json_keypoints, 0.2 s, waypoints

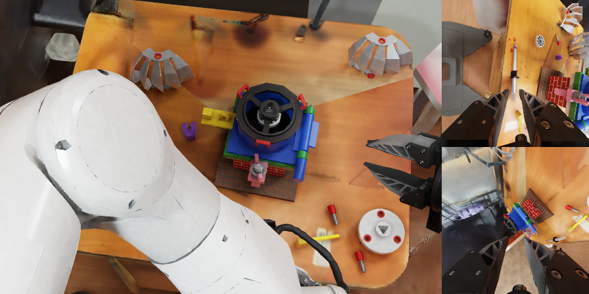R 385 -185 193, 51 75 -42, -62 -2 -79, 30. L 286 -32 56, 48 14 -87, 88 -3 48, 20. Camera 95 19 924, 39 -1 -92, -2 -100 0
{"right": {"points": [323.3, -275.3, 243.0, 400.0, -184.6, 212.9, 369.1, -185.5, 173.3]}, "left": {"points": [228.7, -48.6, 160.5, 303.5, -32.8, 66.0, 268.6, -31.7, 46.9]}}

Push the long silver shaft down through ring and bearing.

{"right": {"points": [323.3, -275.4, 243.1, 400.2, -184.6, 213.0, 368.9, -185.5, 173.1]}, "left": {"points": [227.0, -49.8, 157.1, 302.2, -33.0, 63.0, 267.6, -31.9, 43.9]}}
